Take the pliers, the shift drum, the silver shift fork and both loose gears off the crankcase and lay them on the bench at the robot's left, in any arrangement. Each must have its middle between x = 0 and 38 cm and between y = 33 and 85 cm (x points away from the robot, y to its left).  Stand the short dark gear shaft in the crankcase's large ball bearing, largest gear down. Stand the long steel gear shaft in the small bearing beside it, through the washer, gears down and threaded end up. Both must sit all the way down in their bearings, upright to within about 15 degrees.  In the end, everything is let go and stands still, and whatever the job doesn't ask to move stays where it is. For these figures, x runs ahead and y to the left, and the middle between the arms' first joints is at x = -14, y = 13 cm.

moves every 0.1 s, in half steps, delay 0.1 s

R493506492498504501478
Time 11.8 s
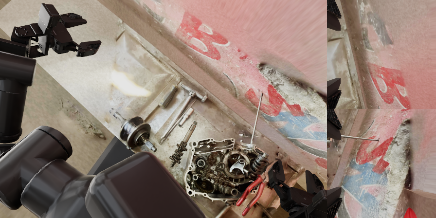C581 R603697239528561574594499466083e533681140 L441696351566559546557501418082e385672243

R488512484498506501478
R473524465495514503481
R463536450491522505490
R450542443491524508500
R448544440492524507500e405466468
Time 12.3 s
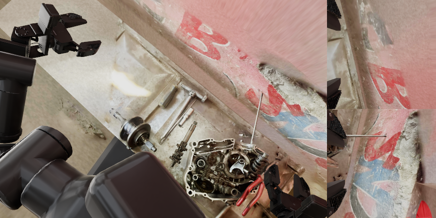C581 R598703231535564568589500454061e522679138 L441696351566559546557501418082e385672243

R449542442491524505500e407456464
R455542439490524506500
R464530459494516506500
R476520470495510503500
R491508484
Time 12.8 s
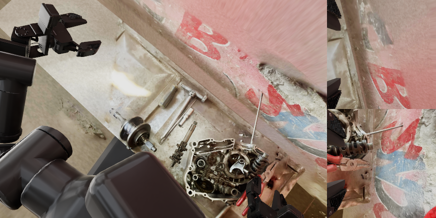C581 R588712219544570556579500439061e504670131 L441696351566559546557501418082e385672243

R495502496
hold
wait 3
R498510501
R498522501
R499544498
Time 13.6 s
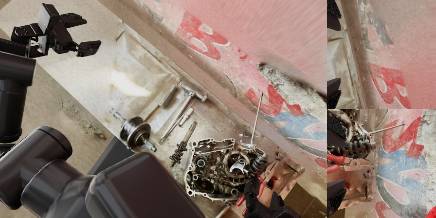C581 R587713218544570556578500438061e503668129 L441696351566559546557501418082e385672243

R499558498e519476466
R496556498e528474460
R495548491
R495536496
R498530497e523486480
